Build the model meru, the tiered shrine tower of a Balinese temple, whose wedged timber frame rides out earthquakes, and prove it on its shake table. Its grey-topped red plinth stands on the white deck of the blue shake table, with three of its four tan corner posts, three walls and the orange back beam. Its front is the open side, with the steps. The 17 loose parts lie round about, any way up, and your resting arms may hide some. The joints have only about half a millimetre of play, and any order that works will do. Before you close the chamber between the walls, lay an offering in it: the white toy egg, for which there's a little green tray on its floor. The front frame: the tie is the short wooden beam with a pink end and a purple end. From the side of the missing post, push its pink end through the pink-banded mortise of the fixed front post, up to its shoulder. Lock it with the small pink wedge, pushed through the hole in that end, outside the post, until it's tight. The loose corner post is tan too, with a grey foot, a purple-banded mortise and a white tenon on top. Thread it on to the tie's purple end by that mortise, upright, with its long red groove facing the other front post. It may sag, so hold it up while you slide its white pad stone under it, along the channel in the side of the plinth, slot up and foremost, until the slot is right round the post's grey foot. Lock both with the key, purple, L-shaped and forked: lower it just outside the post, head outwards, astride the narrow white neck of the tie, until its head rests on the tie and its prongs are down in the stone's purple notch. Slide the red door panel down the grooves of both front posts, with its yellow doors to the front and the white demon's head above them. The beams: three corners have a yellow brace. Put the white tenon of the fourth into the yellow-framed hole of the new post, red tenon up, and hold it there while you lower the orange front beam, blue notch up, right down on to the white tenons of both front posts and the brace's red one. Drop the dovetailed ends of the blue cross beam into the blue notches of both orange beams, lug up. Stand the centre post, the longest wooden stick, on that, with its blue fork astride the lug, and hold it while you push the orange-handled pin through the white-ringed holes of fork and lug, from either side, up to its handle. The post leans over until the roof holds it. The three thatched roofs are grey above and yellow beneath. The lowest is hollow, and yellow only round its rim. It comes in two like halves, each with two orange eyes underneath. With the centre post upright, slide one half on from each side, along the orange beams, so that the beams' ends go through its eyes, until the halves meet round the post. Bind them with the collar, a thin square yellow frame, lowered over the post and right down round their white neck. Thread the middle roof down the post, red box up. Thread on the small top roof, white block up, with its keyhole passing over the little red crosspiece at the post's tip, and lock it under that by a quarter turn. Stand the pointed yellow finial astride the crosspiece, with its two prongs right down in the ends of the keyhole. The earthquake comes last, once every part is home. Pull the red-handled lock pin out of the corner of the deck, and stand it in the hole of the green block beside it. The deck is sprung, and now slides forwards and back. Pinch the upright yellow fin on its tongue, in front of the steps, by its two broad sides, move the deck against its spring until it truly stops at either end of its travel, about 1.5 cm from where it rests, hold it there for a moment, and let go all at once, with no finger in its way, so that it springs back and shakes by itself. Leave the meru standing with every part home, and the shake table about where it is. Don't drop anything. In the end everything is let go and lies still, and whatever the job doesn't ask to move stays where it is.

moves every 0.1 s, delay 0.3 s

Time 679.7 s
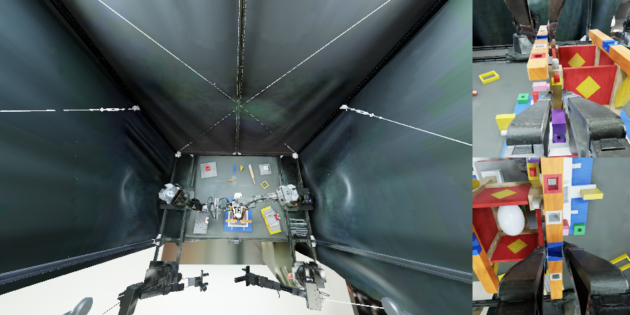C565 R508762274504600501505498600015 L492772270600502497497500400009

R497487492499499504490
R496487496500500504490
R496488498500500504490
R497489497500500504490
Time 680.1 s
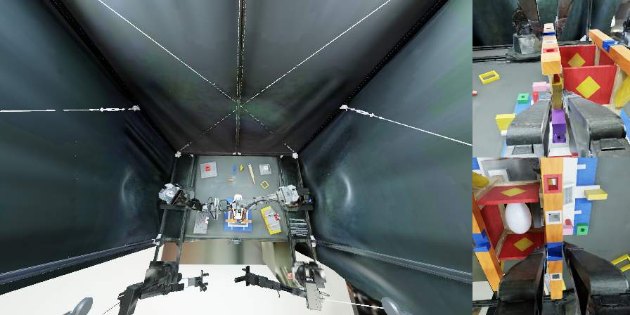C565 R508761271503600502503498600015 L492772270600502497497500400009

R497490497499500503490
R497490497499500503490
R498491498
R499494498
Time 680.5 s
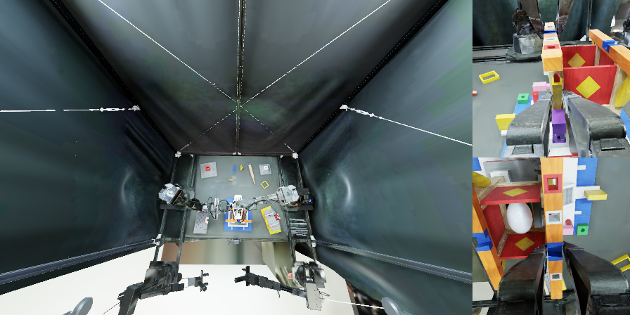C565 R507760271503600502503498600015 L492772270600502497497500400009

R500496498
R500496499
R500496500
R500497500
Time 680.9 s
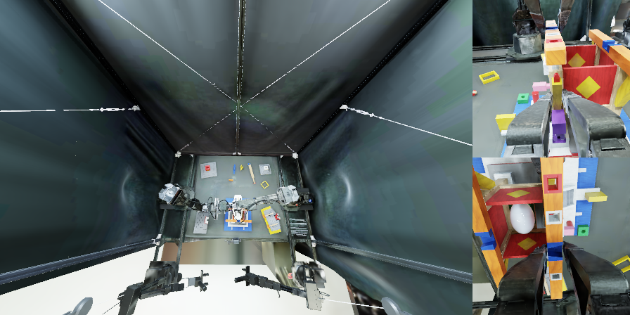C565 R507759270501600501503499600015 L492772270600502497497500400009

R501498500
hold
hold
hold
